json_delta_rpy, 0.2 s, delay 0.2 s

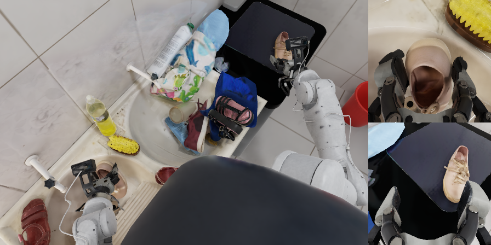R 208 -776 113, 67 -66 -34, -69 -72 2, 93. L 506 -16 13, 60 -55 -59, -59 -79 14, 66. Camera 152 -14 892, 24 -34 -91, -81 -58 0

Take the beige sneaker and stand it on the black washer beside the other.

{"right": {"position": {"x": 7.9, "y": 21.6, "z": 8.4}, "rotation": {"roll": -2.7, "pitch": -0.8, "yaw": 1.1}, "grip": 0.78}, "left": {"position": {"x": -3.0, "y": -6.2, "z": 21.1}, "rotation": {"roll": -3.4, "pitch": 1.1, "yaw": 1.4}, "grip": 0.21}}
